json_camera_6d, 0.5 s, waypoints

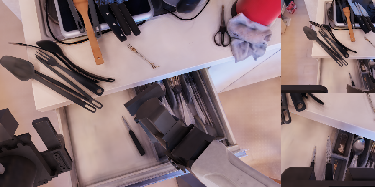R 35 92 612, -33 -21 92, 81 -57 16, 14. L -185 100 384, -21 -48 85, 96 -28 8, 74. Camera 792, 0 -25 -97
{"right": {"position": [0.035, 0.092, 0.612], "rotation": [-0.487, -0.797, -0.358, 0.809, -0.566, 0.159], "gripper": 0.014}, "left": {"position": [-0.185, 0.100, 0.384], "rotation": [-0.200, -0.830, -0.521, 0.957, -0.279, 0.078], "gripper": 0.074}}

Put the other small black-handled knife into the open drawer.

{"right": {"position": [-0.053, 0.161, 0.673], "rotation": [-0.389, -0.846, -0.365, 0.883, -0.456, 0.114], "gripper": 0.000}, "left": {"position": [-0.185, 0.100, 0.384], "rotation": [-0.200, -0.831, -0.520, 0.957, -0.279, 0.078], "gripper": 0.074}}
